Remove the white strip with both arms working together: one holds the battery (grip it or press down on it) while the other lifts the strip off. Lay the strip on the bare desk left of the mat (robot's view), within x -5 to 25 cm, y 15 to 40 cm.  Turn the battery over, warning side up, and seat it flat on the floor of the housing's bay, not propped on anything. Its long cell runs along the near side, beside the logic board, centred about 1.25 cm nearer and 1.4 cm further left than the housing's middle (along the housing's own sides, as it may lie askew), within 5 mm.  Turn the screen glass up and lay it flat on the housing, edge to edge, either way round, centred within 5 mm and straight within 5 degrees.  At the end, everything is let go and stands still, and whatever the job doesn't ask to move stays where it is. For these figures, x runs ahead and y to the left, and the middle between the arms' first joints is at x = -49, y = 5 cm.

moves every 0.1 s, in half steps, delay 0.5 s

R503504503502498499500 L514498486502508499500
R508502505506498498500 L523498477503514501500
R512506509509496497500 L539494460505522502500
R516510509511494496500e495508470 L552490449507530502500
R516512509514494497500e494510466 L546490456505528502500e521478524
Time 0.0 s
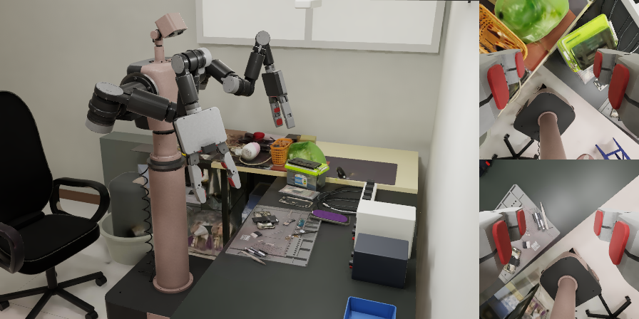C520 R484654588527595487413519455103e454608629 L554654785527596490533481408104e506606775

R513512508512494498500 L538494465505522502500e526482531
R515512512511496496500 L532496476507518502500
R517512511513496495500 L524496479504514501500
R517510511514494497500e495506474 L523496481503512501500
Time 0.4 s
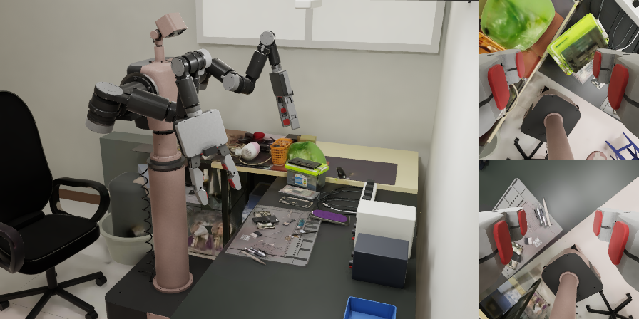C520 R486656591529596495415523454105e454608627 L564652776525596488515484402106e508603776

R517510511512494498500e492508473 L521496482503512501500e531488544
R516512509511494496500 L522498479504516501500
R514512510513494495500 L523502477506518498500
R515512512514494497500 L520500478506516498500
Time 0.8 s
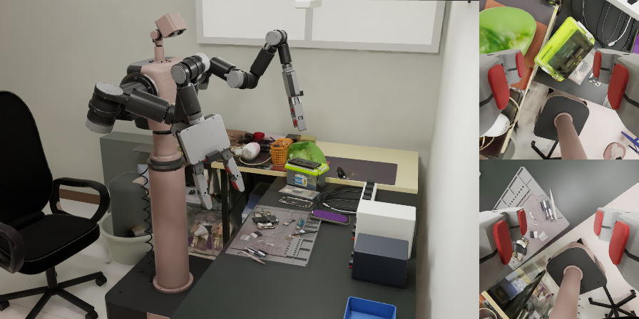C520 R489660593530595506417529453105e453610622 L571651768523597488500487401106e512598781

R517512511512494498500 L516500479504514499500e525484551
R516510509512494498500 L510504481504512499500
R514510510514496497500 L508504487504510499500
R514510510513496495500e489512474 L503504480504512499500
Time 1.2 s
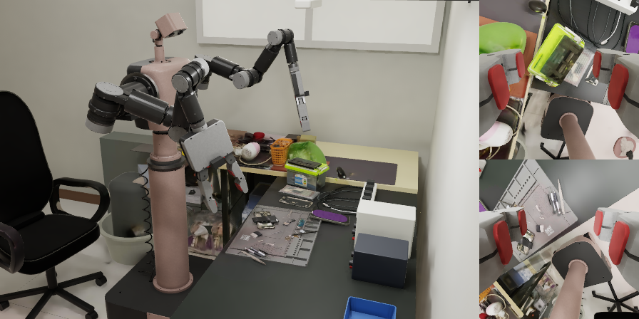C520 R491663596531593517420536452105e452611618 L577650761522597486487489401106e517595789

R517512511511494496500e488514472 L503504478503512497500
R516514509512494498500 L501506478501510497500
R514512510512494498500 L499506479501510497500
R514510510511494496500 L492512467502516493500
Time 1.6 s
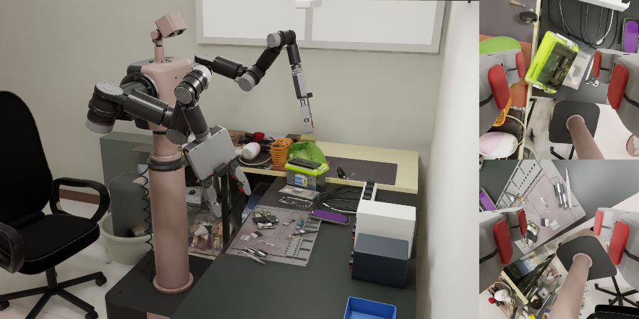C520 R494667599531591528422541453105e450612614 L579650755523596485477491403106e520593794

R517510511514496497500 L487516454500520489500
R517512511514496497500 L475522447497520486500
R514512510514494497500e481510466 L464526447496520484500
R514510510512494498500e481510464 L457534441496520482500
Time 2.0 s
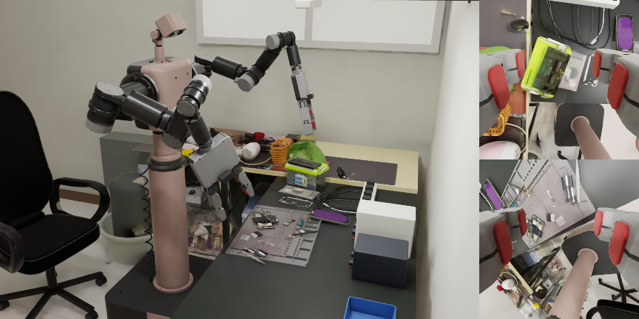C520 R497671602531587538425547454105e448614609 L580650749525595484468493406106e519595793

R514512510511494496500 L453538436495522481500e466594476
R514512510511494496500 L452550439494522483500e460594485
R514512510512496498500 L457554441494520483500
R514512510514496497500 L467564450495516485500
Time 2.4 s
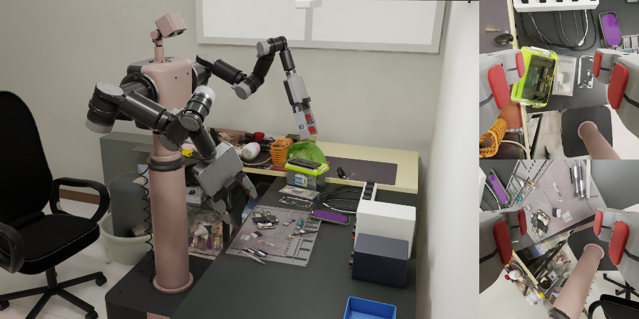C520 R501674605531581549428554457106e446614604 L575654737533592477452495413106e517606789

R514512510514494497500 L475574454493514488500
R511508507510496498500 L488588466494512489500
R508504505508498499500e483474464 L495594470495510491500
R509500501e485478469 L503600478495506491500
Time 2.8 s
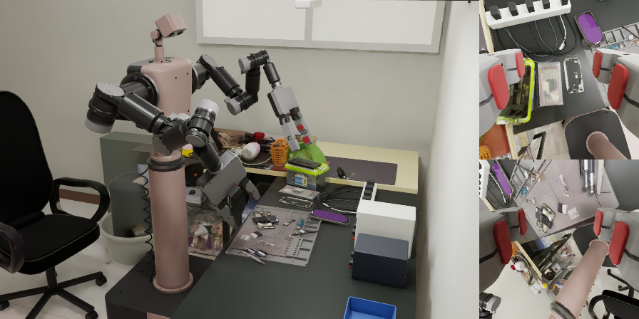C520 R504678608530576558430559459106e442614597 L566662722541585466437499422106e510625788

R501502497502498499500 L506602481495504491500
R504498499 L505584490498504494500e451546524
R501496496 L504564494499504498500e459532511
R503494497e496510495 L502534499
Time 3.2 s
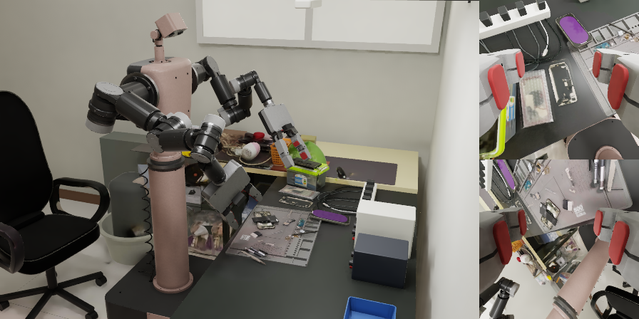C520 R506680611529570565433564462106e439609591 L563678711545578456430501429106e501641794

R506494498e497512497 L501510508
R501498497 L501504508
R502496499 L502504506
L502502506
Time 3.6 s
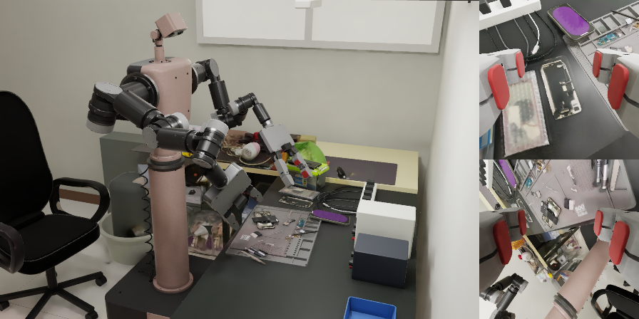C520 R506681611529569566433564463106e437606587 L564695706547574451427502432106e494651801

L503502508
L501502504
hold
hold
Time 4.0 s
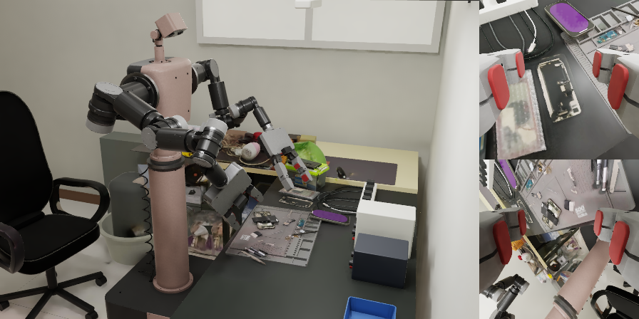C520 R506681610529569566433564462106e437606587 L564697706546574452427501432106e492653801

R499502504503500501500e501504502
R496504518508502504500e499508503
R492504537515506507500e500516506
R491504558525508510500e501518508
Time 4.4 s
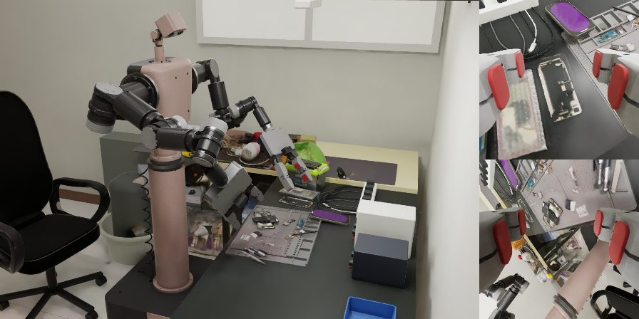C520 R507680610529569566434565462106e437606586 L564697707547574452427502432106e492653801

R492500577534510511500e498516505
R490494589541512515500e494520500
R490484597549516518500e491524499
R492474601555518523500e489530500
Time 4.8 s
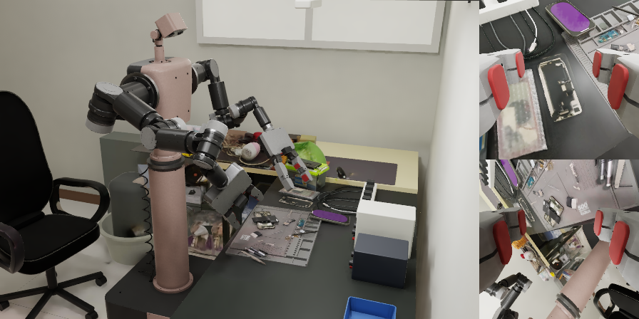C520 R506681614529566569431565468106e436607586 L564697707547574452427502432106e492653801

R495462604563518526500e488538502
R503450597566522529500e487540505
R508446586570522534500e490530508
R520424574576524534500e487542511
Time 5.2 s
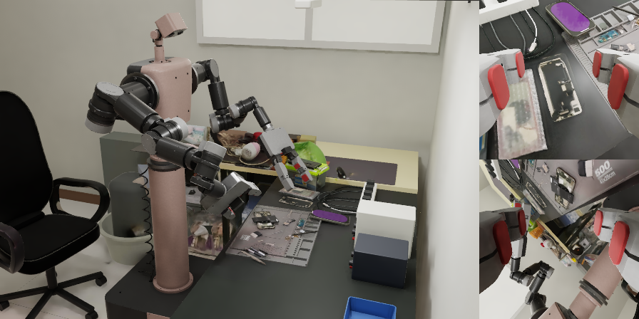C520 R504679633530545584422562495106e436612588 L564697707547574452427502432106e492653801

R525428553578526538500e484536510
R533428533581524543500e483538512
R544432510584526544500e482542515
R548444487587526545500e480540516
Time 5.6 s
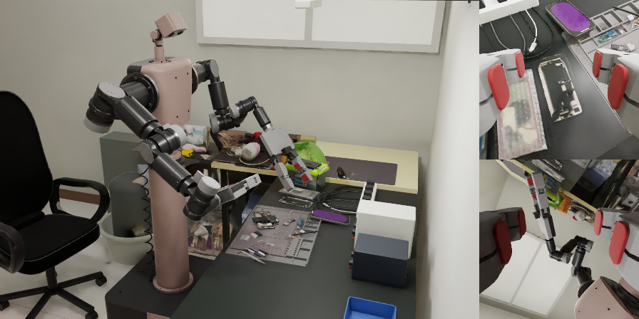C520 R505668654539507592413535535106e433620589 L564697707547574452427502432106e492653801

R550462467589524546500e479544518
R549484453589524546500e477540519
R545506443591522546500e475540520
R538528440593522545500e475538520
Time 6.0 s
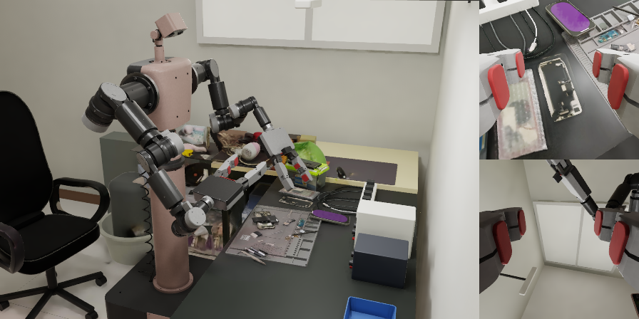C520 R513652662561469573420477556106e430628592 L564697707547574452427502432106e492653801

R528550443591520546500e475534520
R517568453590518544500e475530518
R506580464588518543500e475530520
R496590478586516539500e475528518
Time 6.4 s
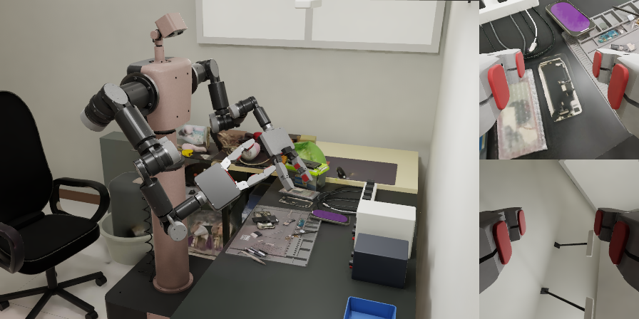C520 R524647652585458532448420531106e425637596 L564697707547574452427502432106e492653801

R488590496585514535500e475526520
R481588511581514535500e475524518
R475580526575512532500e476522517
R471570538572510527500e478518516
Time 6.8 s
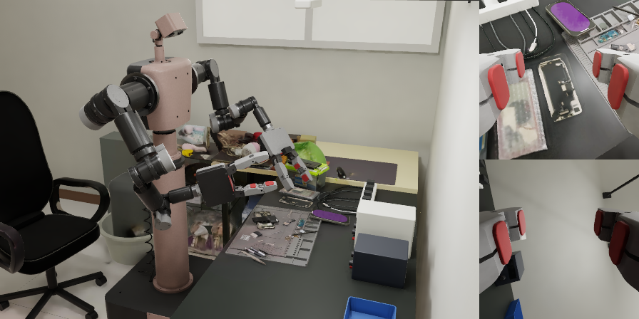C520 R528660641598481495480406472106e419644600 L564697707547574452427502432106e492653801

R469558543566510525500e478518516
R468546548559510523500e480516516
R472536551552508520500e484514514
R475524549546506515500e485510512
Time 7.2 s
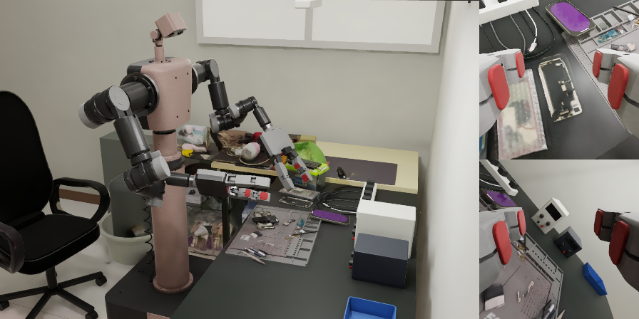C520 R525679642597514483495437423106e414649604 L564697707547574452427502432106e492653801

R479516542538504512500e488508509
R483510534529504509500e489506506
R488506526522502507500e494506506
R493504515512500504500e496502501
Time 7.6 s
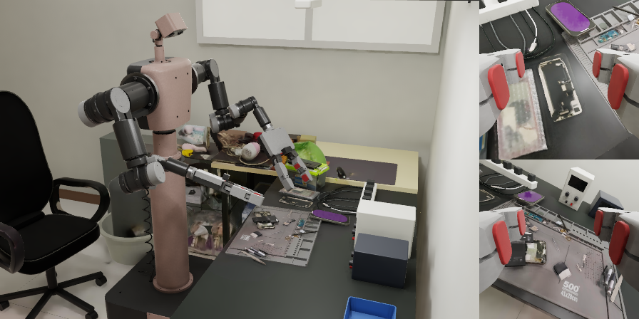C520 R518690652592538488496478403106e410652607 L564697707547574452427502432106e492653801

R496502506e499502504
hold
hold
hold
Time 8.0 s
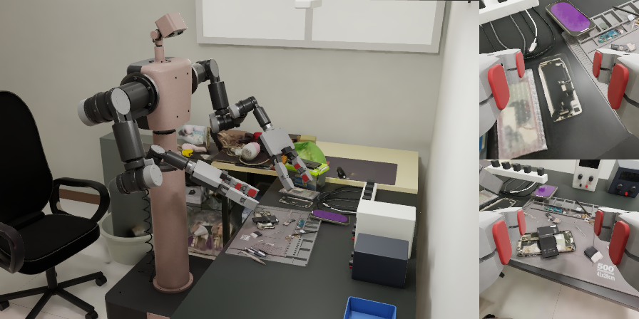C520 R515692660589546495494501400106e408654609 L564697707547574452427502432106e492653801

hold
R501508502500494500500
R499518504499490498500
R498530501499484496500
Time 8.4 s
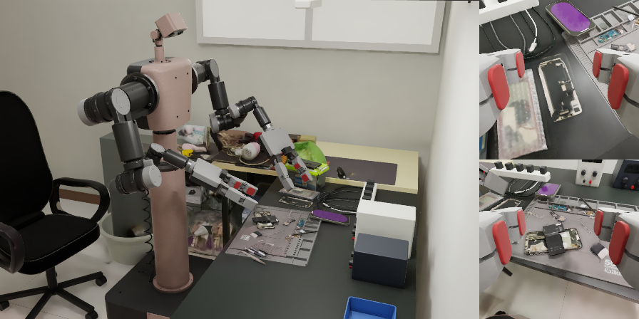C520 R514692661588547496494503400106e407654607 L564697707547574452427502432106e492653801

R499538503500476494500
R500540500498474494500
R499544496496476495500
R501532496499482496500
R501524496499486496500
R501512497499494498500
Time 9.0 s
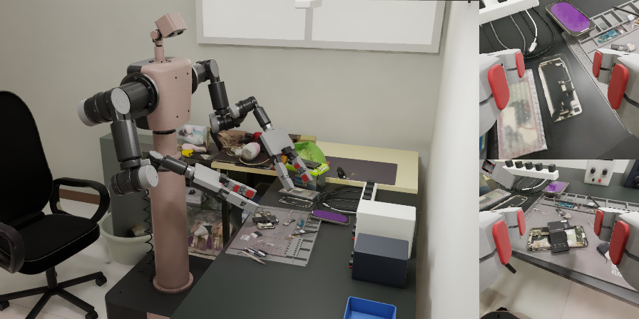C520 R514698663590544508507505400106e405650599 L564697707547574452427502432106e492653801

R499504496
hold
hold
hold
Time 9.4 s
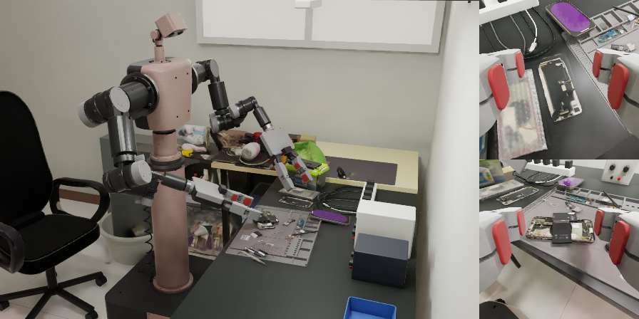C520 R514704664589541522522504403106e403644590 L564697707547574452427502432106e492653801

hold
R507508502499500498495 L500506500507510491495
R513514502499500498495 L500512500515522484495
R515516501499500498492 L501516502517526483492
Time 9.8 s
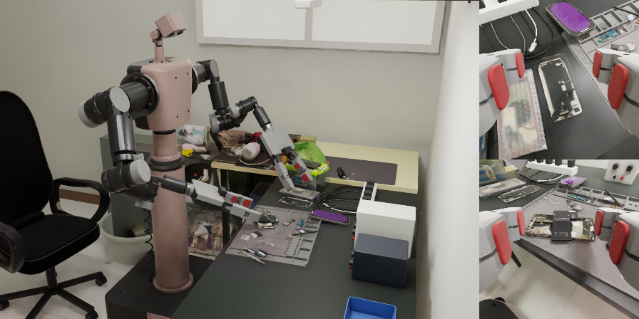C520 R514705663588541522522504403106e403643589 L564697707547574452427502432106e492652802

R515514501501500497492 L501516502517526483494
R516514503501500497496 L503514501517526483496e499502504
R515516501501500497492 L503512501515526484494e494504502
R515514501501500497496 L499512498516524486494
R515516501499500498492 L500514500518526485492
R514516503500500500493 L502512499515526484495
